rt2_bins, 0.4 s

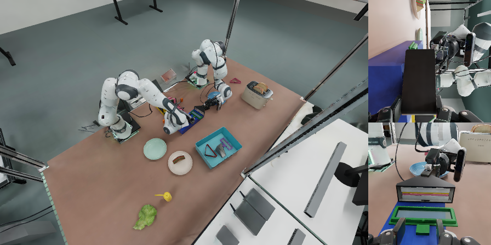R 344 33 104, -8 91 -40, 100 9 1, 43. L 329 184 91, -19 -98 -5, -1 -5 100, 44. Camera 871 -572 1204, -40 38 -83, 68 73 0

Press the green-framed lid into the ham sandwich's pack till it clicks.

0 127 134 123 128 128 128 123 128 128 128 128 128 129 243
